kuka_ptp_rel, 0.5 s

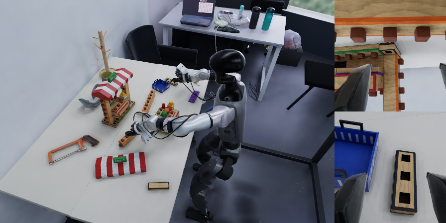R joints -16 -54 2 0 62 27 -25, 358 -336 73, 85 -29 -43, -29 -96 8, 49. L joints -95 59 -103 30 73 -21 2, 436 179 75, 68 -22 -70, 30 95 0, 57. Camera 13 864 972, 23 -68 -70, -95 -31 0

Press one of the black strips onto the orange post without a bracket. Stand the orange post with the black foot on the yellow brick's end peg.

R: PTP_REL {A1 -0.98, A2 3.75, A3 -1.00, A4 4.63, A5 -1.23, A6 0.64, A7 1.03}
R: GRIP(49.1)
L: GRIP(57.1)
